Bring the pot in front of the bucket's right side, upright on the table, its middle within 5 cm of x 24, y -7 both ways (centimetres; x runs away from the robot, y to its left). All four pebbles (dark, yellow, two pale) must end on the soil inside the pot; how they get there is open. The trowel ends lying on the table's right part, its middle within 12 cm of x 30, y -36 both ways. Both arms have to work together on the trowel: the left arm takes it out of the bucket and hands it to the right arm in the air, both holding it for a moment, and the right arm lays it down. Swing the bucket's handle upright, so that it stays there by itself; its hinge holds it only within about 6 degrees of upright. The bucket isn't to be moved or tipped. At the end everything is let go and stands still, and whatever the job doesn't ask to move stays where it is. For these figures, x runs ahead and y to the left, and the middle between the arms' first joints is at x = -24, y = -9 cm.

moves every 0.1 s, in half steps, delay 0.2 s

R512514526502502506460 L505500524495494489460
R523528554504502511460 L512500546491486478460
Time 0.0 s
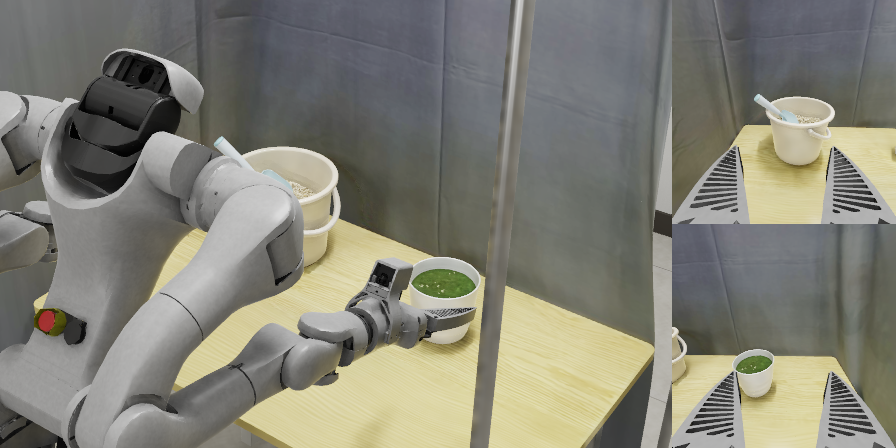C533 R542765598554535577582501442119e432716477 L431767674550536579584503445119e341714538

R535540585505502517460 L519496574487480466460
R545546605507504521470 L522496590483476459475e559612547
R550544614508504520479 L524494597484474457486e563612560
R551540616508504520500e579612626 L528492596485474459500
R546538607508504520500e572584618 L524494597484474457500
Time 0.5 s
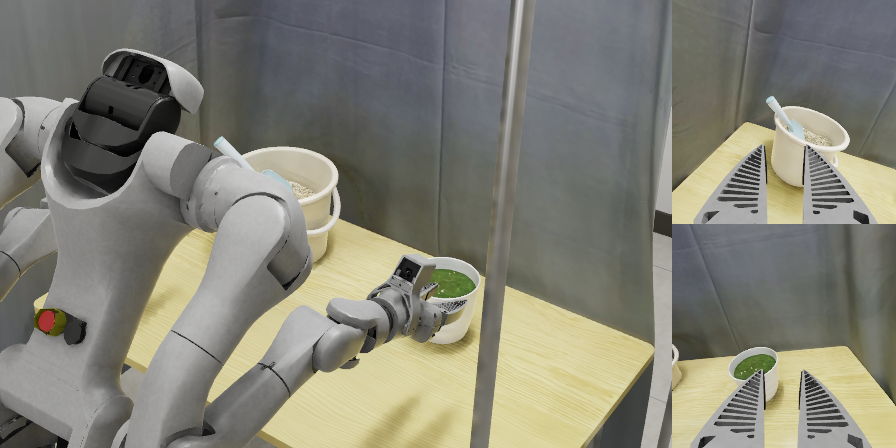C533 R550777614551541576579513440046e442741493 L434768689547532582588474460051e352733544

R528516564505502509500e541544571 L516492560492484473500e534550548
R529516558503502510500 L516492558492484473500e523542554
R525524553502502512500 L520496571487482466500
R523516547503502510500 L522494583486478462500
R514506525 L520494563489484472500e544538555
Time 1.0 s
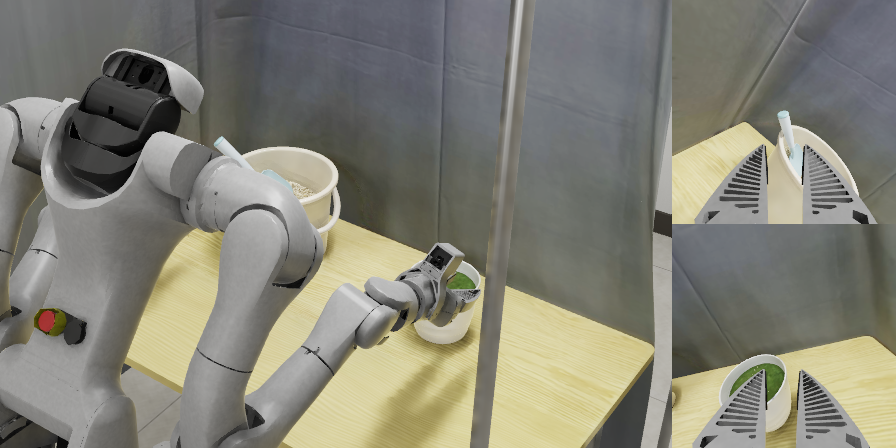C533 R557785632547544576575525439044e455757514 L438768705541530586582447479050e365750556

R505502509e514506498 L516494543493490479500e509522548
Re511502488 L505494524498494492500
L504496507
L503498501
hold
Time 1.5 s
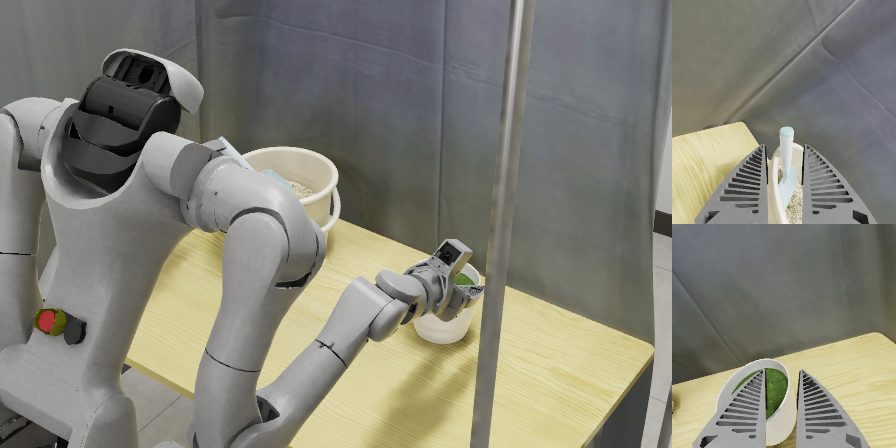C533 R560787638546545576573529439044e459760520 L442768719536529589571430495050e376758567

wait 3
R510516513495498504500 L510506524
R520534525490496507500 L518512545500502500500
R522536529492496507500 L520514550e481516567
R518532526495498506500 L524512543e474512565
R512528517 L515508535
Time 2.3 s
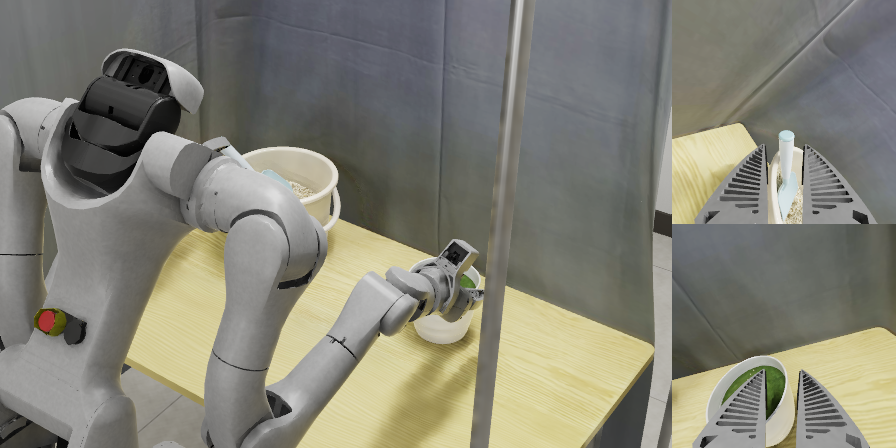C533 R562792641543550575573529438044e464762525 L444769724536529589571429495050e377761572

R505522511 L512506526
R504508507e513502494 L508504512
R501500504e511502495 L504502505e488500510
R499498503 Le487498506
R499498503
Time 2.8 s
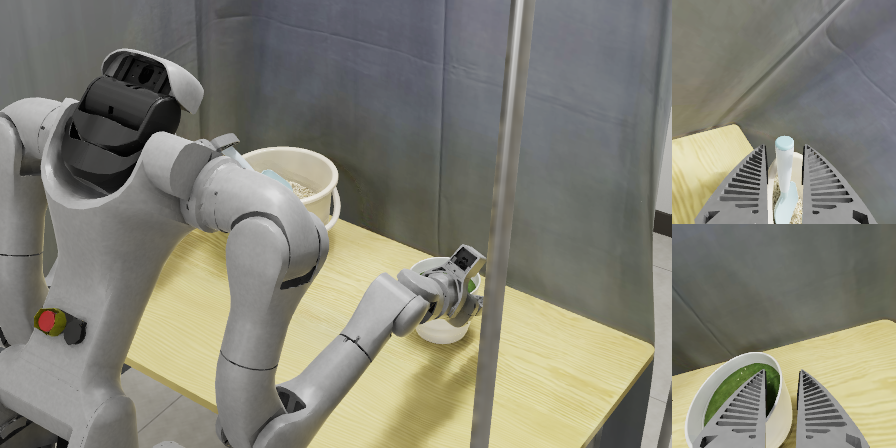C533 R565798644542552574573530438044e468763528 L447771731536529589571430494050e375762581

L501504497
L501504497
L501504497
L499504498
hold
hold
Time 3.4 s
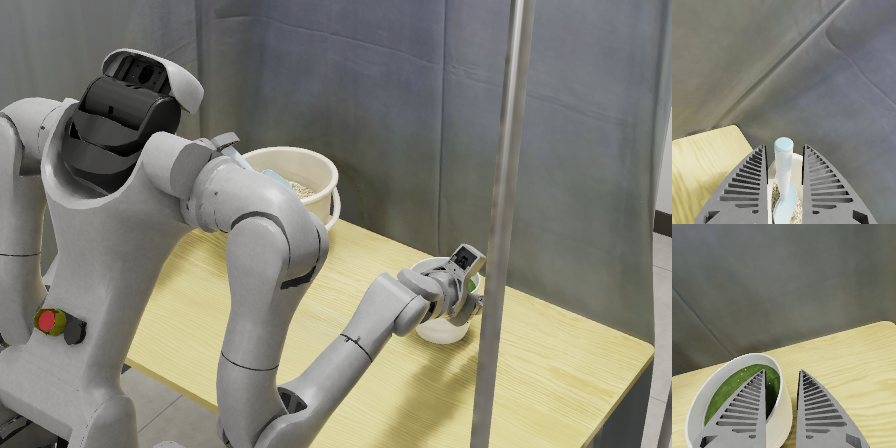C533 R565797644542552574573530438044e468763527 L447771731536529589571430494050e374762582

hold
hold
R498500501498498501460 L500500500500502500460
R500500500498498501460 L500500500500502500460
R503498501500500500476 L500500500503500501471
R504500499500502500493 L502500499502500499479
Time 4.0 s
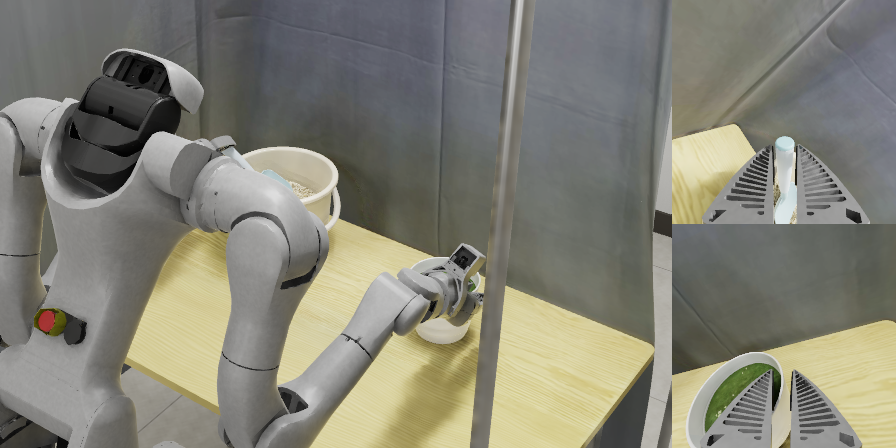C533 R564798644541552575573529439016e469763527 L447771731537529588571429494026e373762582

R504500499500500500493 L498500501500500500479
R504500499500500500493 L498498501500500500479
R502500499
hold
hold
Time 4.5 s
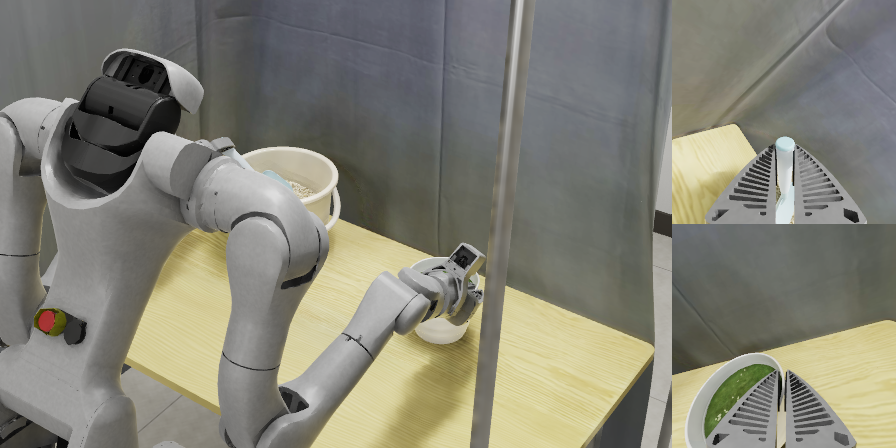C533 R564798644541552575573530439008e469763528 L447771731537529588571430493022e373762582

hold
R496478501503500501493 L502470499500502494490
R489456504503498503493 L502442499503504489490
R454454521505492503493 L511400496505508482490
R420460539507488502493 L517376495503512476490
R397480545505484503493 L555386487505522484490e490504555
R395492541503484501493 L590406480507532496490e489502579
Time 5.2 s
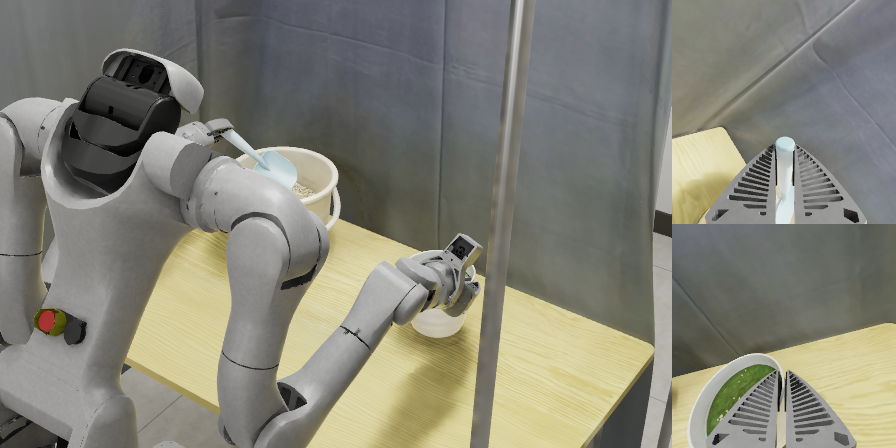C533 R560792645539553576574531441008e468763529 L447757730543524587563423490022e373762585

R399494538502486499493 L616446476507538510490
R401490539502486499493e485494471 L633474476508540519490
R403490539504486501493e492496473 L638490474507542523490
R403488539504486501493 L637490474507542523490
R423500530502488499493 L634492473507540523490
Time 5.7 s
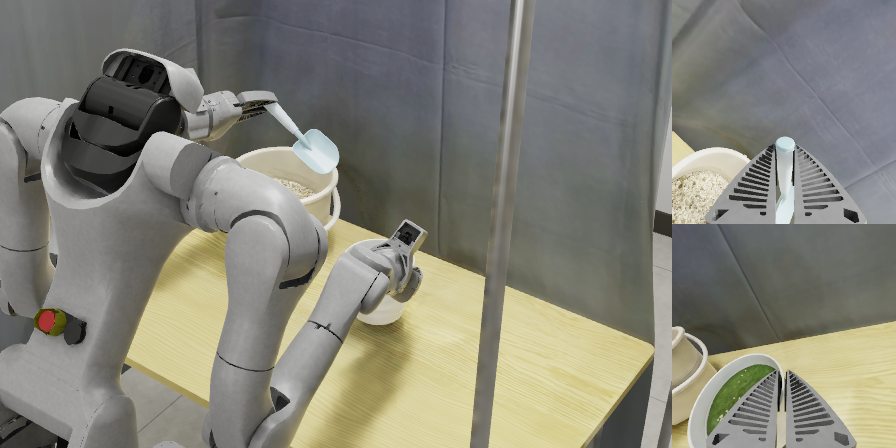C533 R536792654529553579580532449008e462761525 L470743725564522573559424472022e372762602

R448514522501492496493 L633494469509540522490
R474518512501496496493 L631498463509542522490
R483514507 L628502460507540523490
R492508507503500497493 L624506460507540523490e543426617
R490506507 L622506456508540520490e544410614
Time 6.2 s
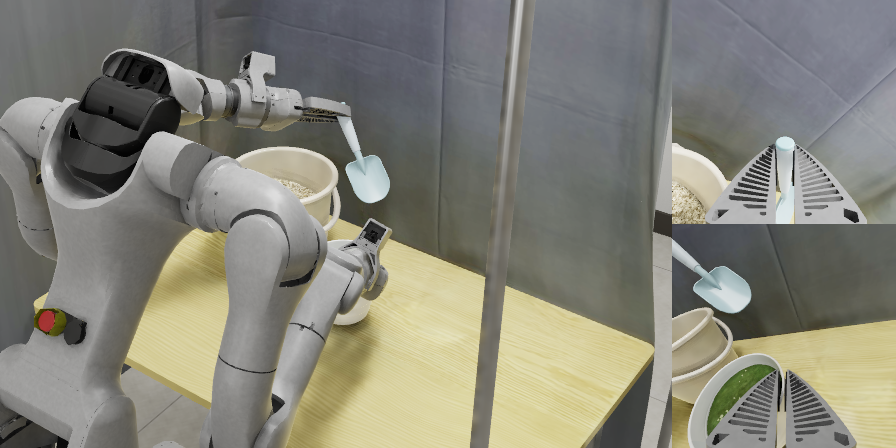C533 R520796660523554581585530456008e461761521 L509745713582536543556440443022e382753635

R491504505 L609504468508536520490
R492502502 L606502469508534519490
R490500503 L579494479506524513490
R490500501 L557492487504518507490e532426549
R490500501 L529494493501510504490e508450533
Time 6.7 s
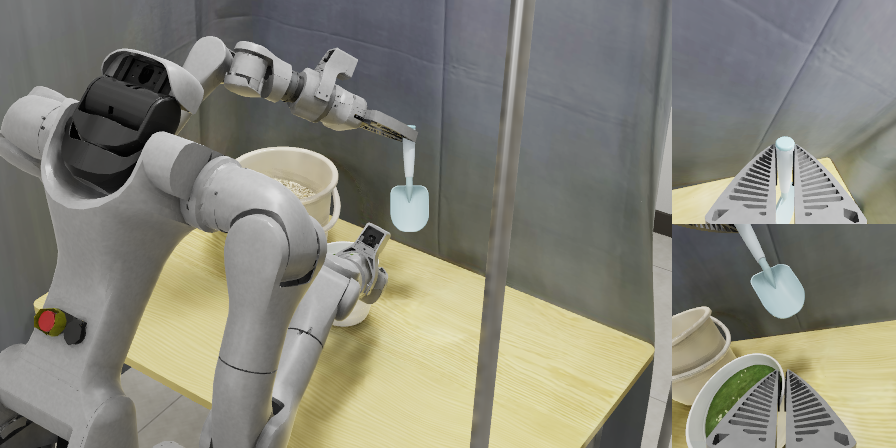C533 R520797661524552582585529456008e461760519 L539749701584551517544453423022e396734658

R490500501 L503488516
R492500502 L500494506
R494500502
R494500502
R496500501
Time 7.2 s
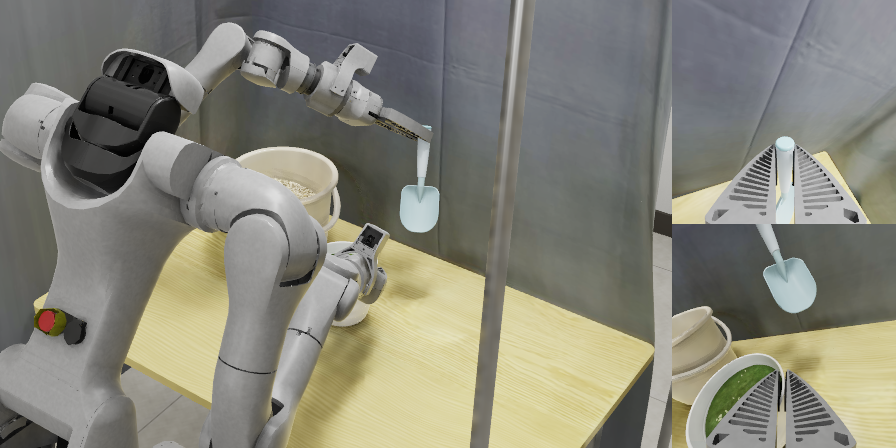C533 R520797661524552582585530457008e461760519 L544748699584553512540455420022e400725663

hold
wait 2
R500500500498500501538
R500500500498500501538
R500500500500500500527
R502500499500500500505
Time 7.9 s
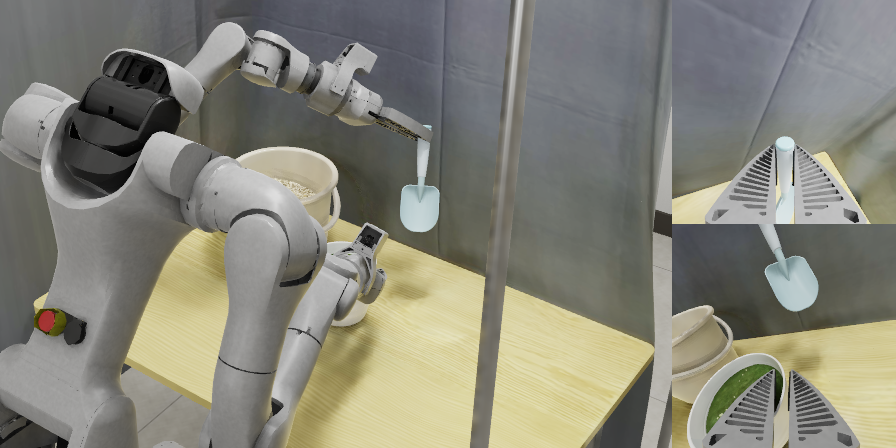C533 R519797661523552582585530457029e461760519 L544748699584553512540455420022e400725663

hold
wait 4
R504466492
R507430487501500497500
R529400499515490493500
R551388509524482490500
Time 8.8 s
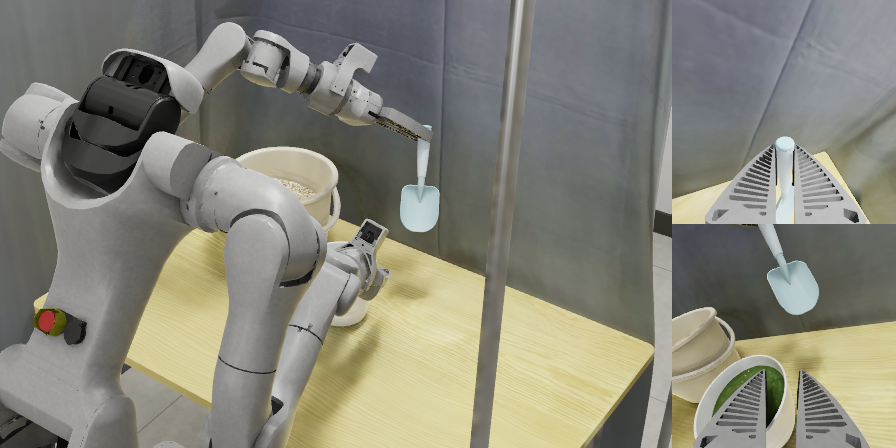C533 R519793660523552582585530457043e462761519 L544748699584553512540455420022e400725663

R567402521533476485500
R573416534539472484500
R576432543540472481500
R571432553540472481500
R557444581537476484500
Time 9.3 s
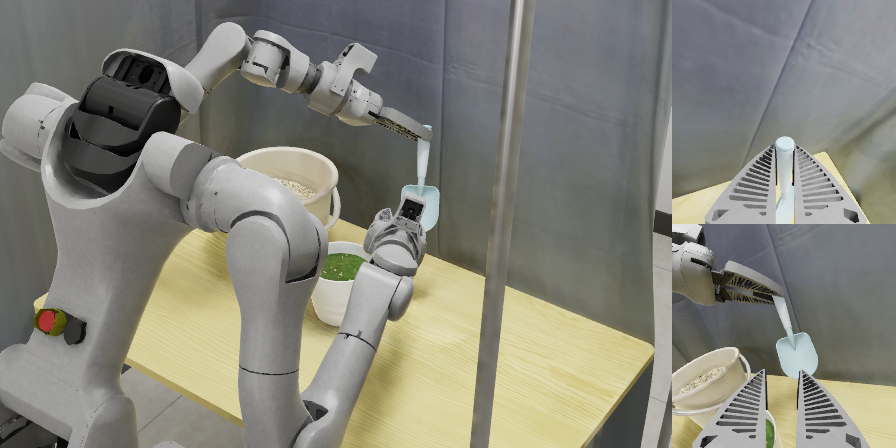C533 R533769665509527596594529483043e479763518 L544748699584553512540455420022e400725663

R541452606535480485500
R517466602526486488500
R508476586516492491500
R497484566509494495500
R498486549507496496500
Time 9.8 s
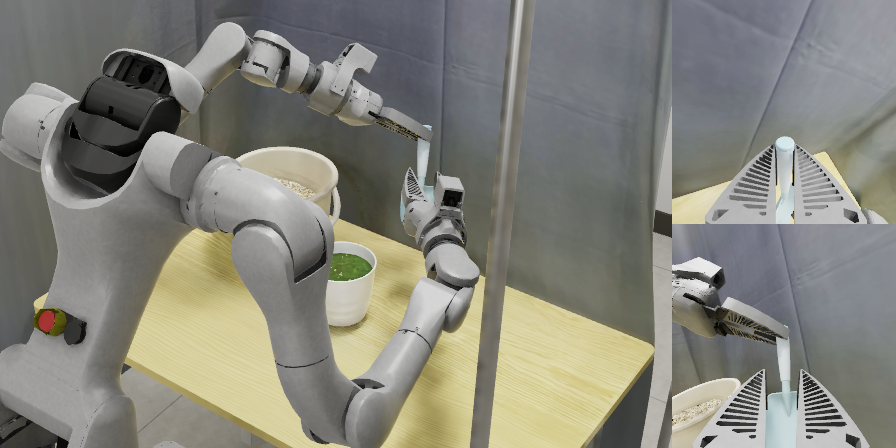C533 R542760684493501600598521507043e496764531 L544748699584553512540455420022e400725663

R498490526505498496500
R497494509
R495498504
R494500502
R496498501
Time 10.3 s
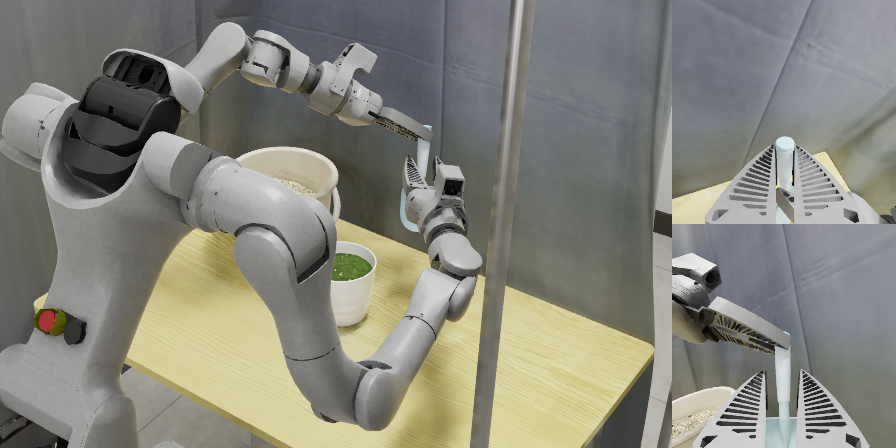C533 R542758694490496599598518511043e498763541 L544748699584553512540455420022e400725663

hold
hold
R501500502500500500460
R503502501500500500460
R502500499500500500476
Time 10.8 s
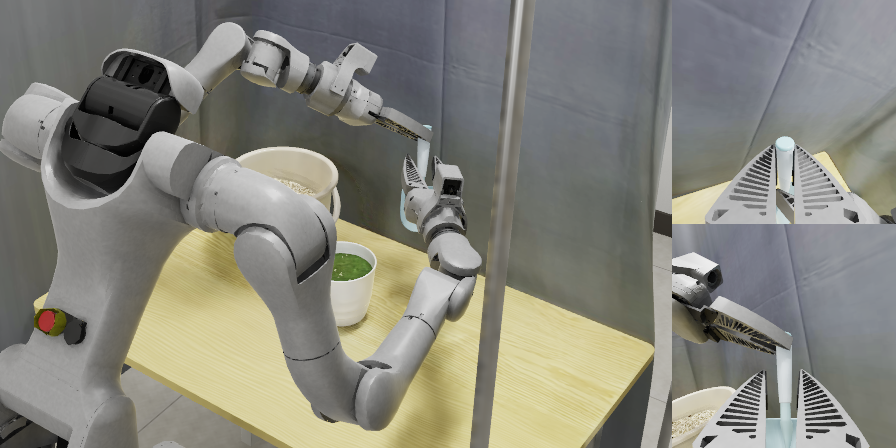C533 R541758694490496599598518511033e498763541 L544748699584553512540455420022e400725663

R500500500500500500484
R500500500500500500484
R500500500500500500484
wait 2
L500500500500500500529
L500500500500500500529
L500500500500500500524
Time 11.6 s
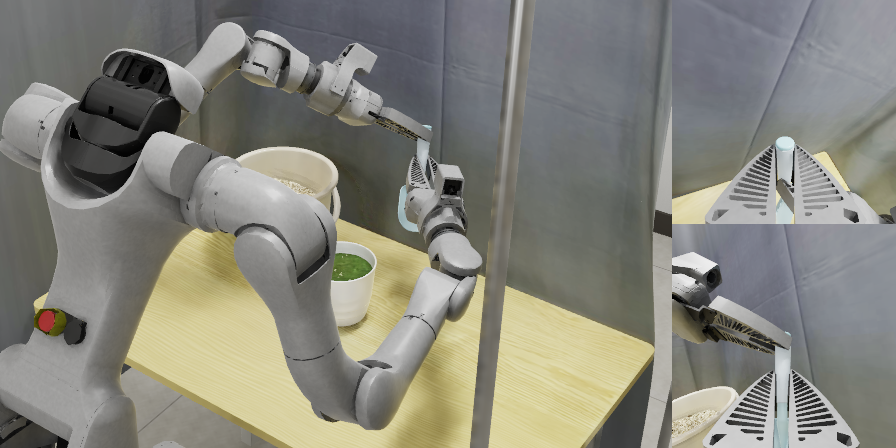C533 R542758694490496599598518511016e498763541 L544748699584553512540455420024e400725663

L500500500500500500505
hold
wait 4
L474484496501500504500
L445466490502500508500
R528516481489506499490 L436470489508504527500
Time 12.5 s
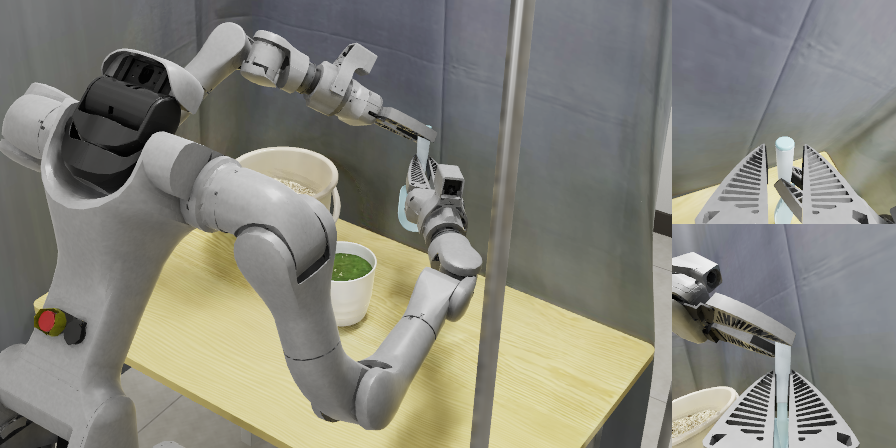C533 R542758694490496599598518511016e499763540 L543748699584553512540455420049e400723664

R556530464477514499490 L440482487512506545500e517384553
R578560440464522499490 L451470496513508548500e500300569
R580580427458526500490 L445460525515502548500
R564604422454528500490 L438446542519498547500e519244519
R545616421454526500490 L442440537521498546500e547256483
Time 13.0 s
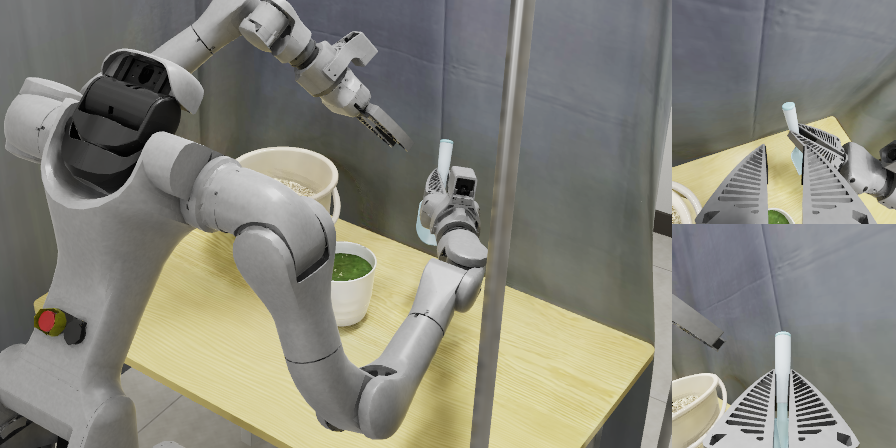C533 R551762688499509600599517500016e500763536 L532746689567573508544469416049e401706672

R536622422456526499490 L435448535519498548500e566284456
R538620421456528499490 L429458535517496549500e584318434
R529622426456526499490 L423490543515492535500e550392451
R528620428458524500490 L426524544511488522500
R521608452469516501490 L424568538504482511500
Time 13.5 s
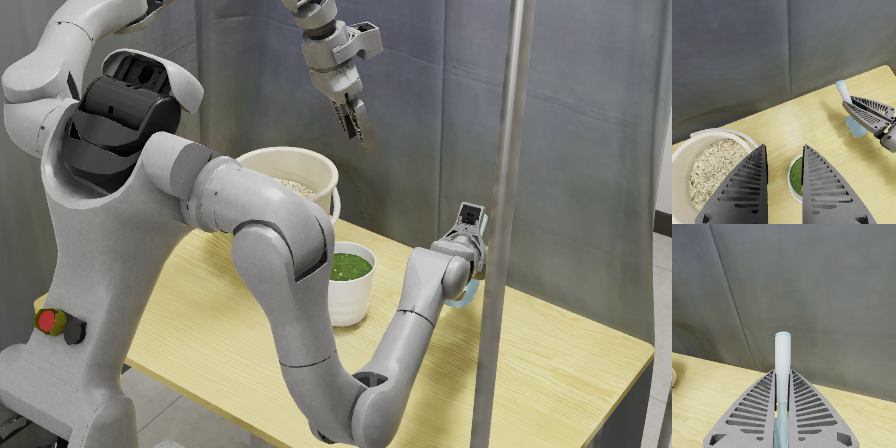C533 R566793667525550583594508467016e498764531 L512747694525595517552502415049e414656668

R513602469478510503490 L424588545501480502500e446522523
R507574483488506502490 L421600548497478499500e436528524
R504546492494504502490 L424592547498478494500
R502528499 L430590543499480496500
R502522499 L432590536497482497500e455530512
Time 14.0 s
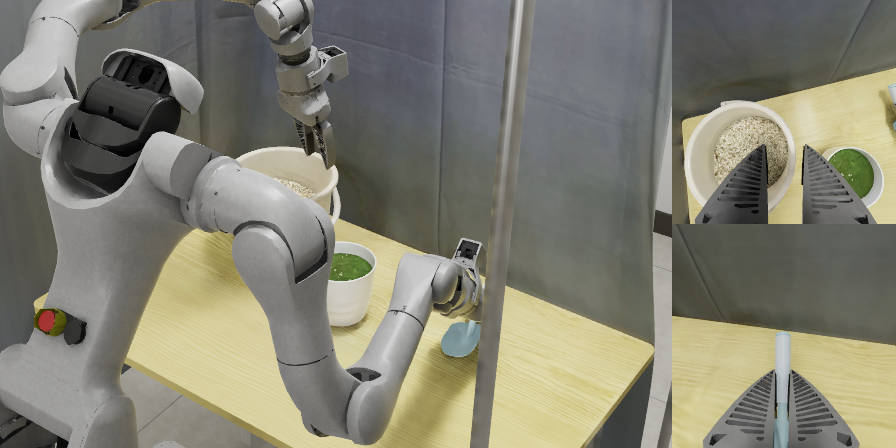C533 R570817658533566567590501456016e495764534 L493765706516596522565507424049e407656670

R501514497 L449568526497486499500e475514506
R501508497 L469536522499490498500
R501506496 L487514512
R499506496 L492508502
R499506496 L497504499
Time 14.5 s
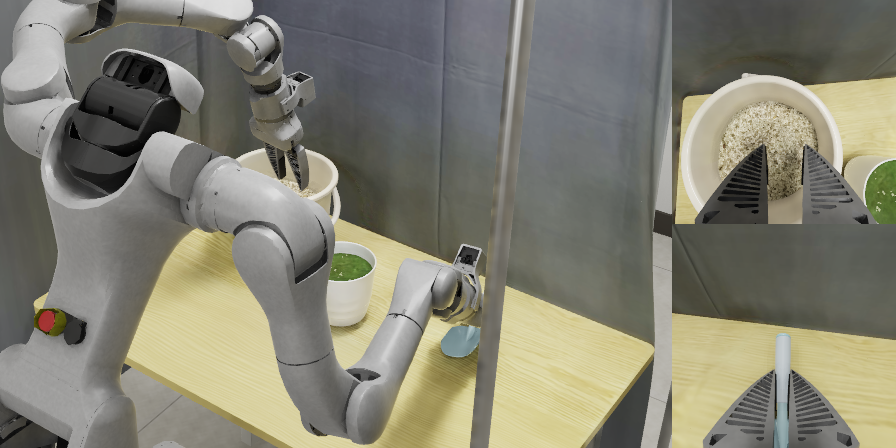C533 R570820658533566567589501455016e495764535 L480781713516596523574504433049e398662672

R499506496 L499504498
R499504496
R499504496
R499504498
R499504498
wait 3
R501502497498500501529 L507514502492494494466
R501502497498500501529 L514528504484486488466
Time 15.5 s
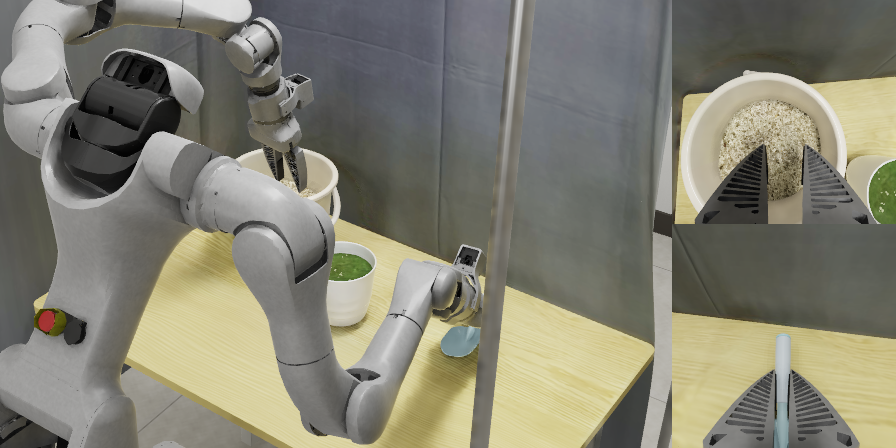C533 R570820658533566567589501455016e495764535 L480781713515596523574504433049e397663673

R500498500500500500523 L517542507474476483485
R501494502500500500505 L522550504466472479500
R497462497511498495500 L518554505471476482500
R494428494520498490500 L518556503477480486500
R473406473529498487500 L514544498485488492500
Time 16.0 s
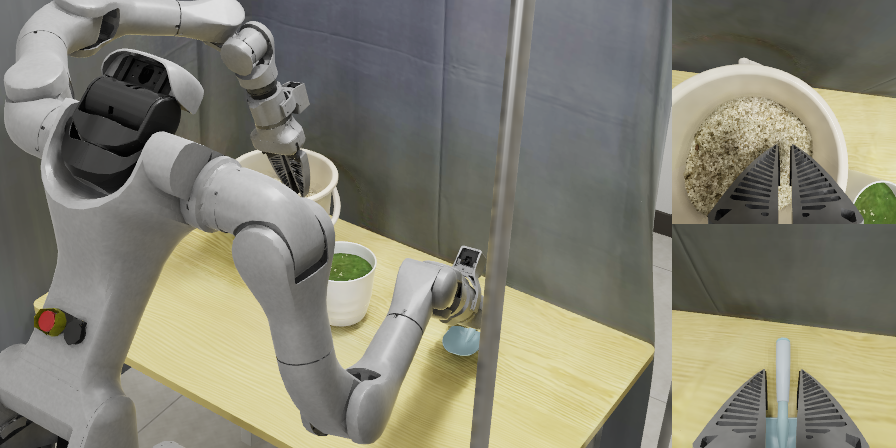C533 R570819658533566567589500455043e494764533 L485790715526596508583482448014e399669674

R452394459533496485500 L511532495493494498500
R435410447529492487500 L509520495
R430424442526492488500 L510514497
R446448454519494492500 L506506498
R462468466513496494500 L504502499
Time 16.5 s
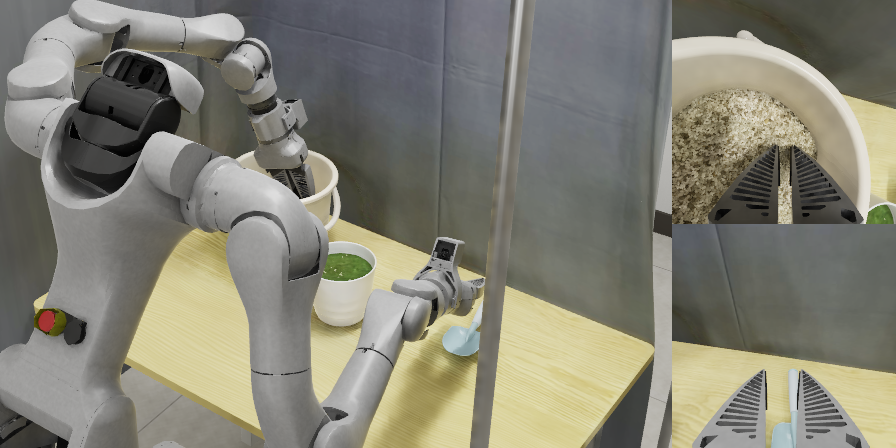C533 R560795651537542583591500459044e483763512 L487799715530595502586474456014e403676674

R485484479505498496500 L504502499
R497496490 L504500499
R503498497 L504500499
L504500499
L504500499
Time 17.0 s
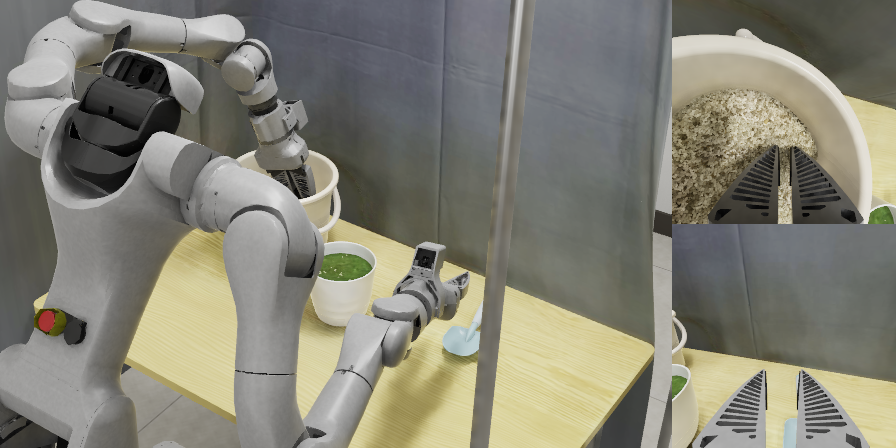C533 R553789646536534587592500462044e476759501 L487799715530595502586474456014e404676674

L504500499
L504500499
L504500499
L504500499
L504500499499500498486
L504500499497500499486
hold
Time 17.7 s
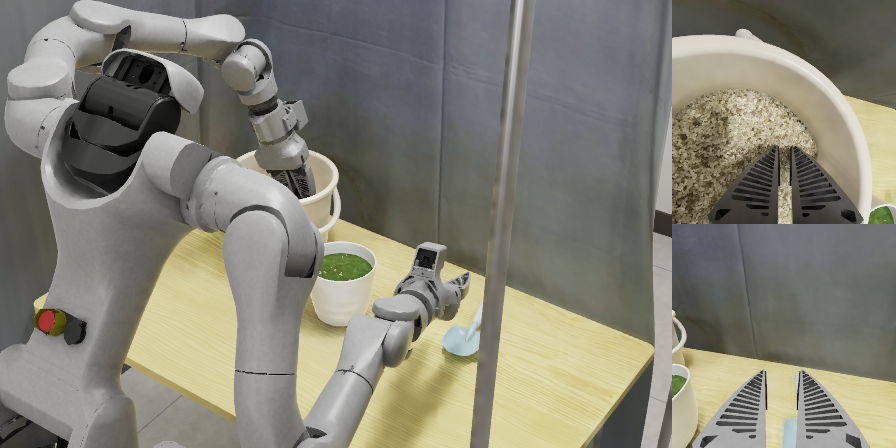C533 R554789646536534587592500462044e476759500 L487799715530595502586474456014e404676674

hold
hold
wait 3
L492476500
L485448500
L489406497503504501497
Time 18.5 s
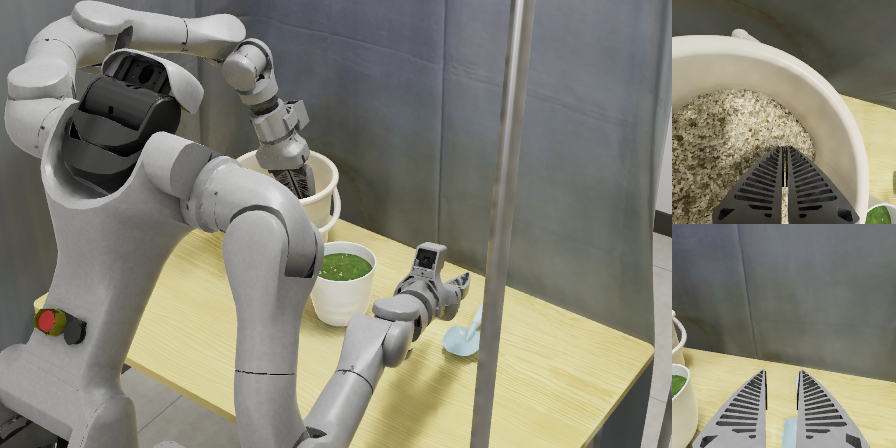C533 R554789646536535587592500462044e476759500 L488799715531595501586473456004e404675674

L495378497504508501497
L515390468506514500497e470454492
L527416439507516502497e477462493
L537460403506520505497
L547482387508520504497
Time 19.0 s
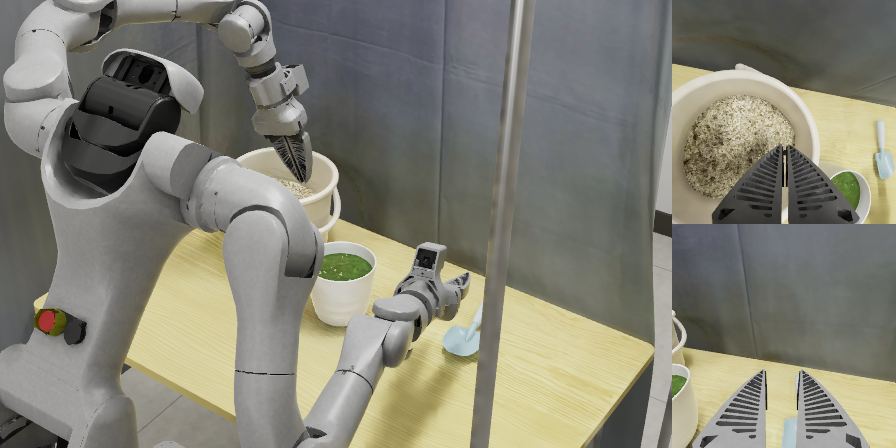C533 R554789646536535587592500462044e476759500 L488777710529596502583476449004e398666673

L551498373508522504497
L551506373508522506497
L543544390508518504497e553492494
L535578405506516505497e561510496
L525584440505512503497
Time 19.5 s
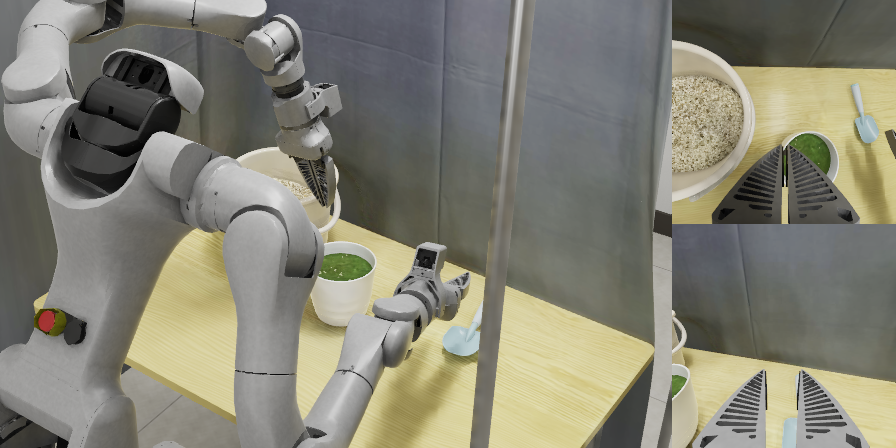C533 R554789646536535587592500462044e476759500 L499777681525597504573483434004e401663672

L515594460501506502497
L505576475
L502552485500502500497
L501524496e516502497
L499508496e511492496
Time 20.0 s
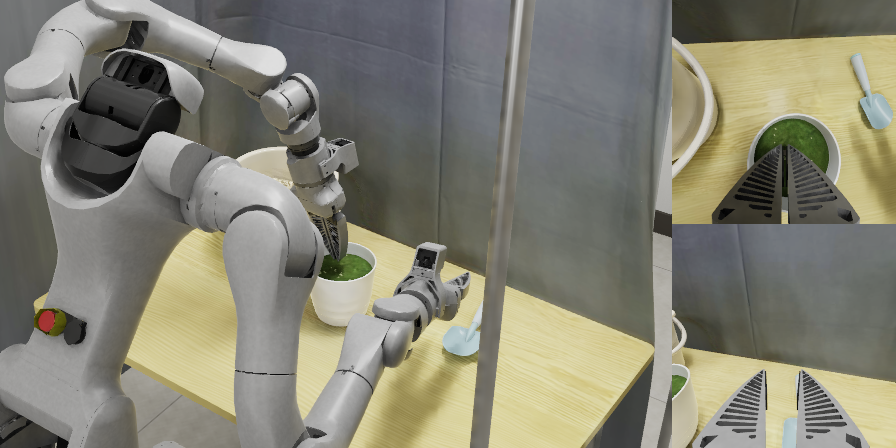C533 R554789646536535587592500462044e476759500 L503796669524597505569486429004e412669672

L506494500
L504496499
hold
hold
hold
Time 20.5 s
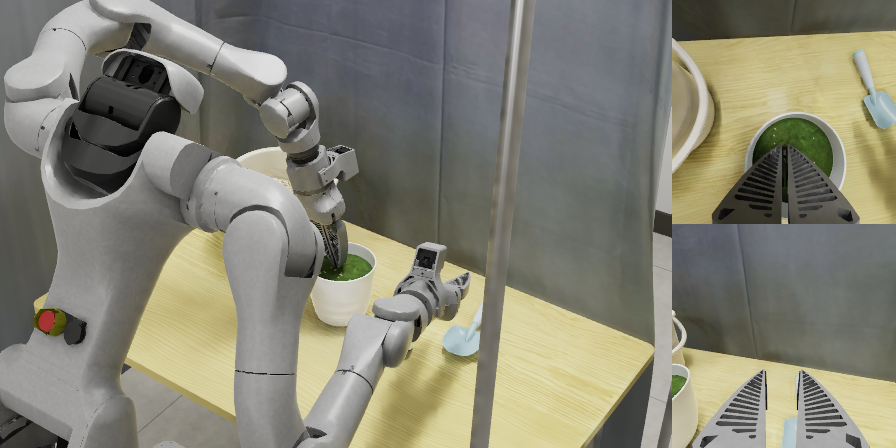C533 R554789646536535587592500462044e476759500 L503799669524597505568487428004e413669672

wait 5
L500502500500500500514
L498502501500500500512
L498500501500500500509
hold
hold
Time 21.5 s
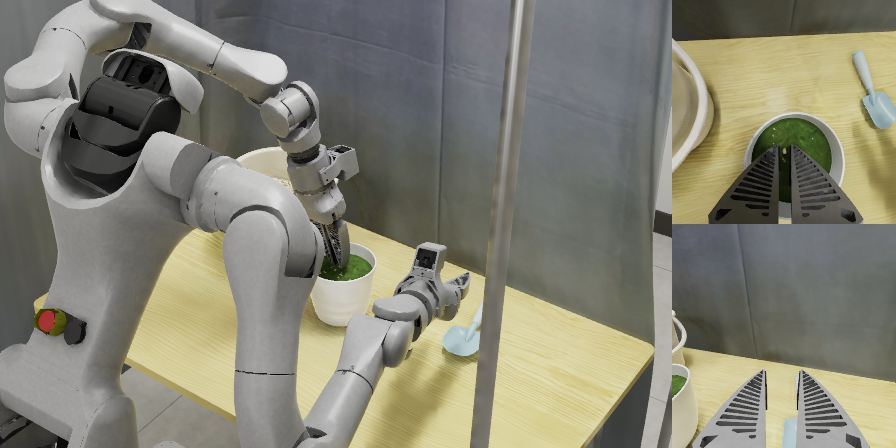C533 R554789646536535587592500462044e476759500 L504798669524597505568486428013e413669672

hold
L496470508
L495440516
L492406536503502501500
L488390550505504503500
L480406584507504502500
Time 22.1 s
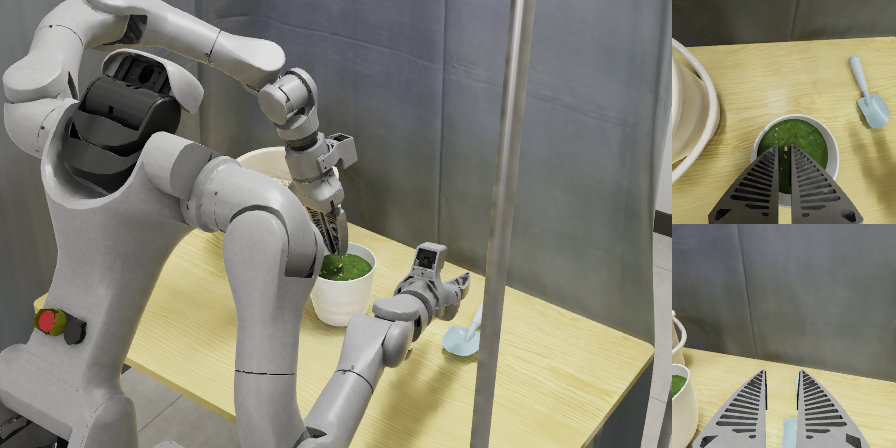C533 R554789646536535587592500462044e476759500 L503793670524597504568486428014e411666672

L473428607507504502500
L466460619508504504500e498478492
L464484626509506503500e507494496
L461496625509508503500
L460500621508506504500
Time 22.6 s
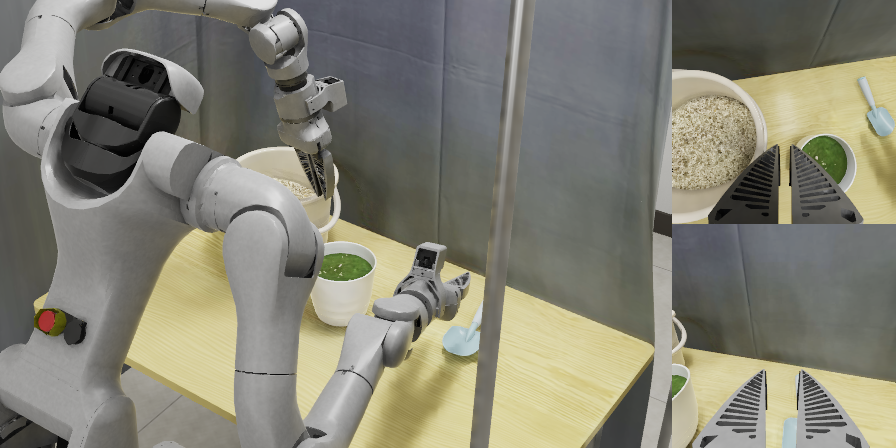C533 R554789646536535587592500462044e476759500 L497774690522597507566491425014e407656669

L462512612506506506500
L464522606506506506500
L475558568504504505500
L487588538503504503500
L498598515
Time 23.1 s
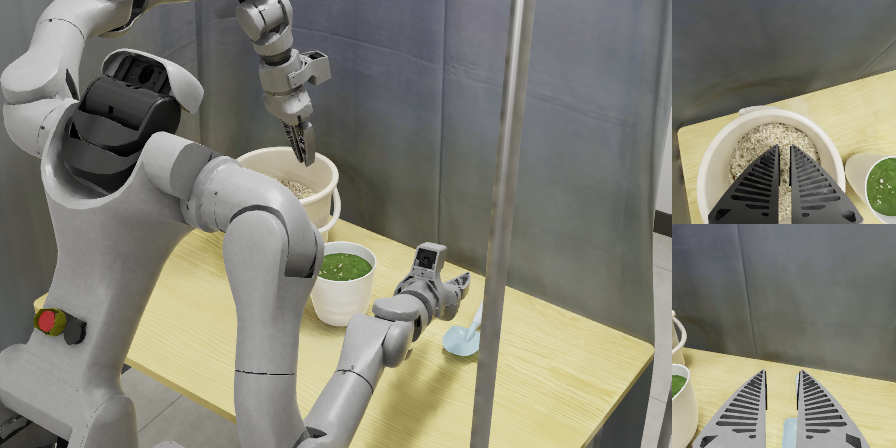C533 R554789646536535587592500462044e476759500 L487776724519597514560500420014e413660670

L501594504503502501500
L503568501
L504544501
L504526505
L502520506
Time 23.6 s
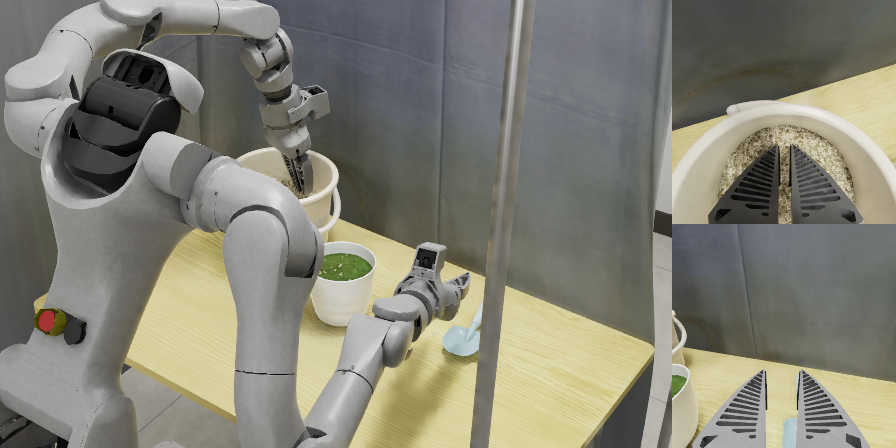C533 R554789646536535587592500462044e476759500 L486794727518597516558502419014e418670671

L501512504
L499506504
L499504504
L499504504
L499504504
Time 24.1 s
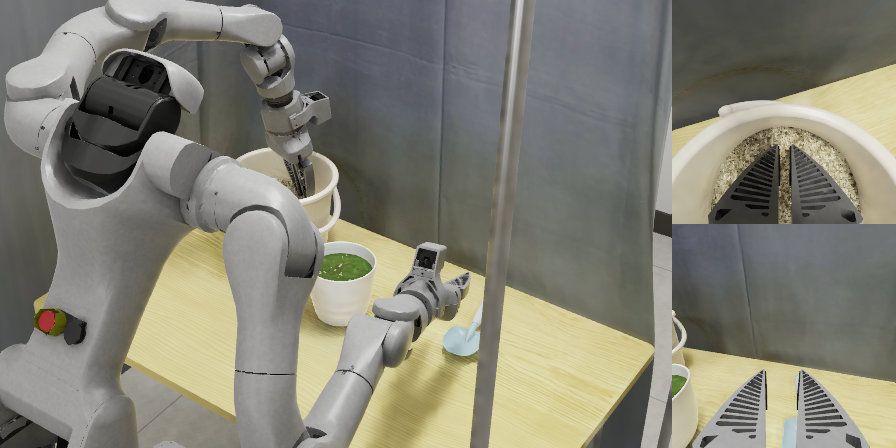C533 R554789646536535587592500462044e476759500 L487798727518597515558502419014e420672670

L499504504
L499504504
L499504504
L499504504501500502487
L499504504501500502487
L495504506
L495502504
L497502503
L497502503
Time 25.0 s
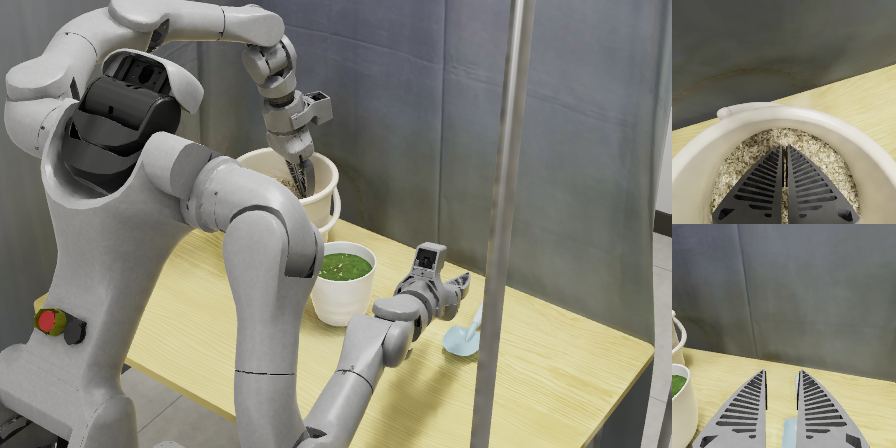C533 R554789646536535587592500462044e476759500 L487798727518597515558502419003e420671670

L497502503
L492476500
L488450495
L496408493497498499497
L500380494497496497497
L517398466496494495497
L529426432494494495497
L539462402494494495497
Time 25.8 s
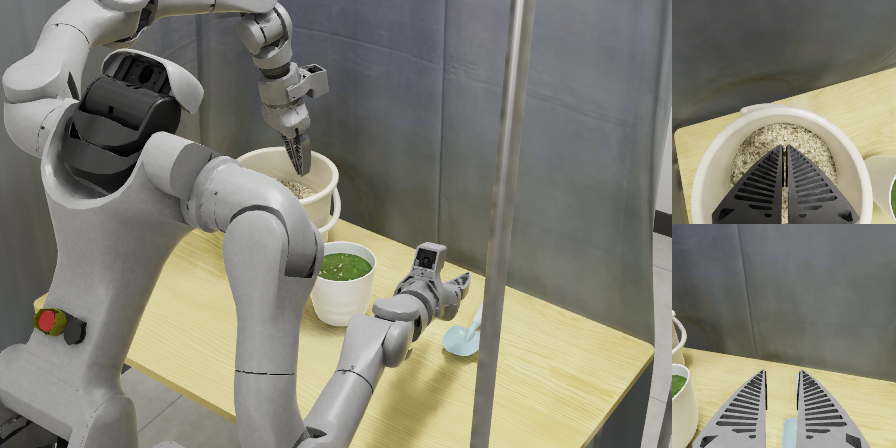C533 R554789646536535587592500462044e476759500 L486781724518597514560500420003e415663670

L550482390496494495497
L549496382495494497497
L551496380494494495497
L552504379494494495497
L551510380492494496497
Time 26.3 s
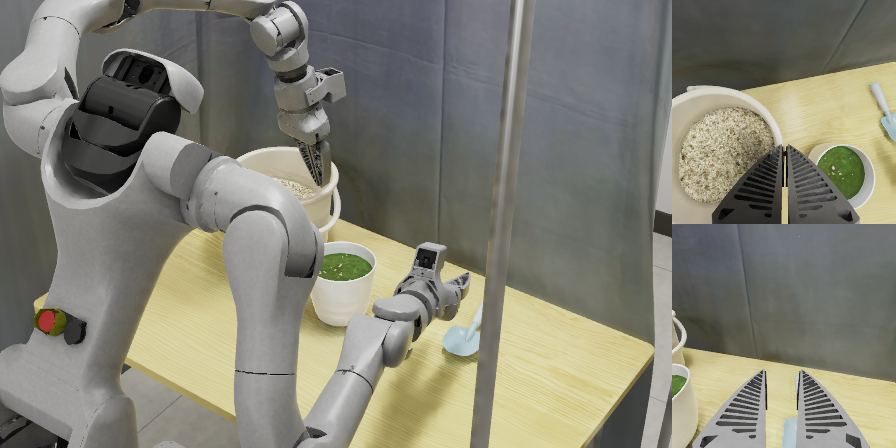C533 R554789646536535587592500462044e476759500 L497774697521597509565493424003e410657670

L545546394495496497497
L538580407495496497497
L523598432
L514600456
L509576470
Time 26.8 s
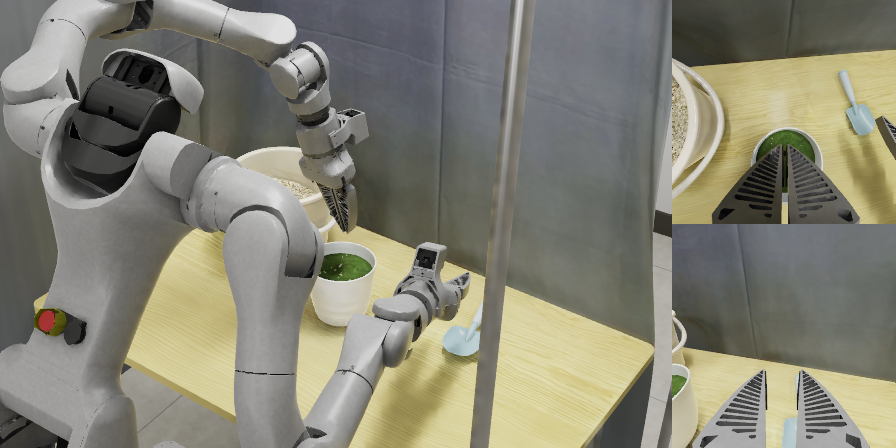C533 R554789646536535587592500462044e476759500 L508784671524597506568488428003e415661669

L506554477497500499497
L506526492
L503510497e511496495
L504502499e511492495
L507494502
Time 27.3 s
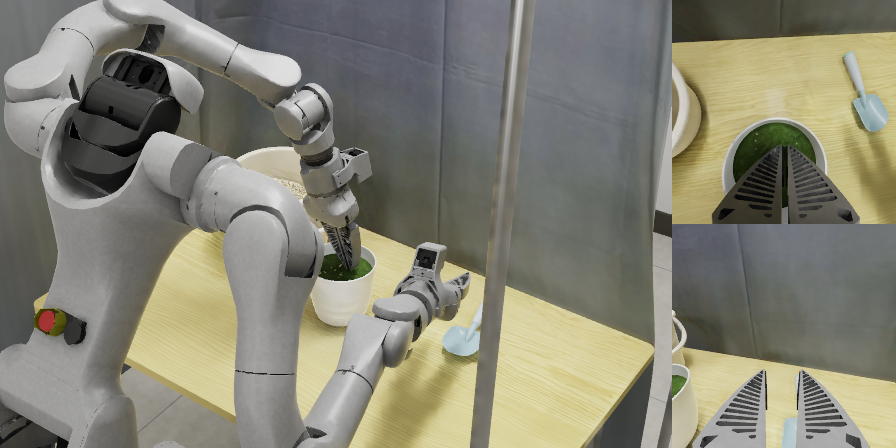C533 R554789646536535587592500462044e476759500 L509799665524597505568487428003e419669670

L504498501
L504498499
L504498499
hold
hold
hold
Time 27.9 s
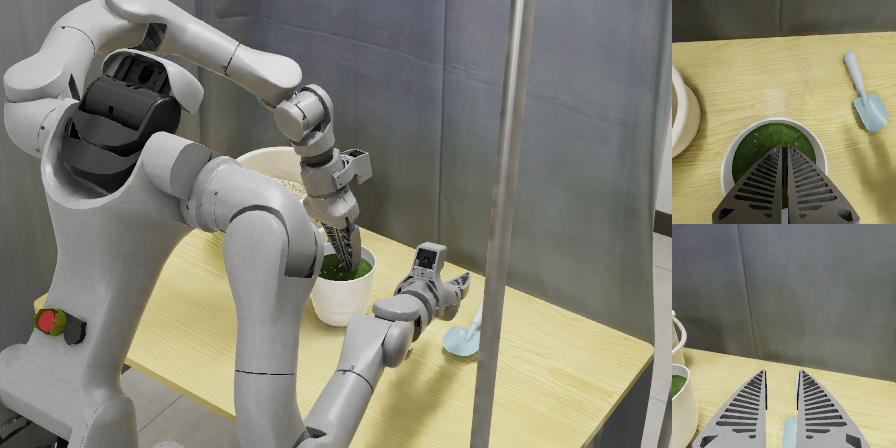C533 R554789646536535587592500462044e476759500 L509799666524597505568487428003e420668670

hold
L500500500500500500514
L500500500500500500512
L500500500500500500510
hold
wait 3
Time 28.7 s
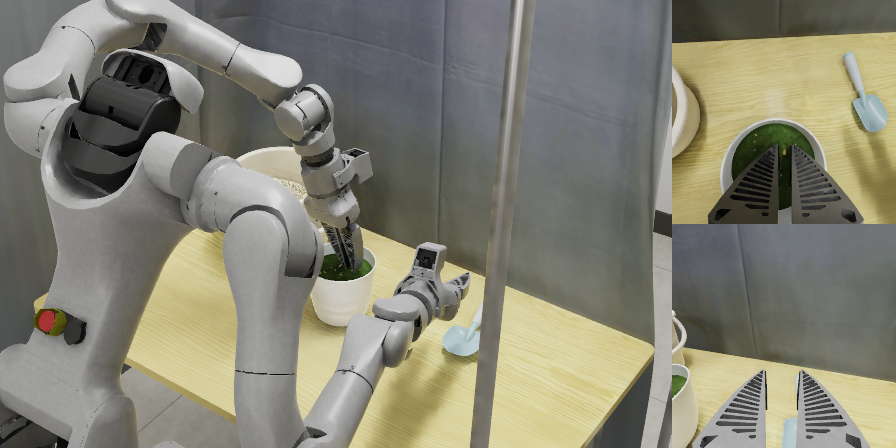C533 R554789646536535587592500462044e476759500 L510798666524597505568487428014e420668670

L495468510501498502500
L490434522
L483402545506498505500
L474388558509498508500
L465408590512496511500
L453436613514494512500
L444468622515492514500
